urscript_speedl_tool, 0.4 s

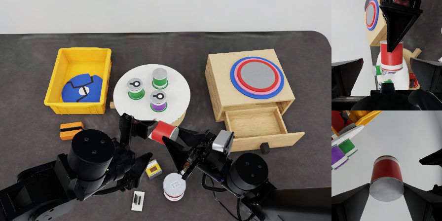R 10 541 256, -81 -7 58, -46 -53 -71, 49. L -33 505 227, 60 50 63, -17 85 -50, 77. Camera 734, -1 86 51, 100 1 0

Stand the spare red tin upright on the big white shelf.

speedl(in_tool([-0.002, 0.000, 0.000, 0.00, -0.01, 0.01]), a=5) # right
rq_move(240) # right
speedl(in_tool([0.000, 0.000, 0.000, 0.00, 0.00, 0.00]), a=5) # left
rq_move(29) # left
